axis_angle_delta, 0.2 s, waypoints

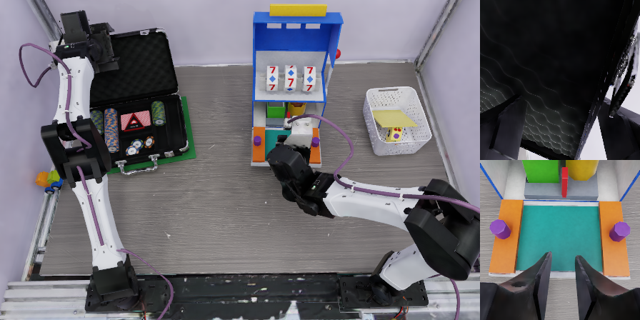R 331 -99 140, 93 -6 -35, -6 -100 0, 24. L 652 389 201, 76 15 -63, 62 12 78, 71. Camera -168 15 970, 49 1 -87, -1 -100 -2

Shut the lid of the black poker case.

right rotation: 0.86 -0.17 0.49 0.3; gripper: 2.4
left position: -0.2 0.0 -1.6; rotation: -0.26 0.96 0.11 3.7; gripper: 7.2
